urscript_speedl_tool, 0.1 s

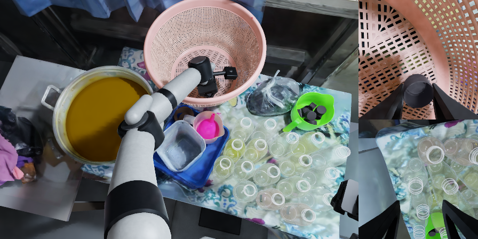R 316 645 -11, -5 100 -6, -89 -2 45, 48. L 25 889 394, 16 98 -15, 13 -17 -98, 33. Camera 919, -10 95 31, 99 10 0

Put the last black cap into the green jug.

speedl(in_tool([0.000, 0.000, 0.000, 0.00, 0.00, 0.00]), a=5) # right
rq_move(115) # right
speedl(in_tool([-0.013, -0.005, -0.058, 0.05, 0.01, 0.03]), a=5) # left
rq_move(175) # left
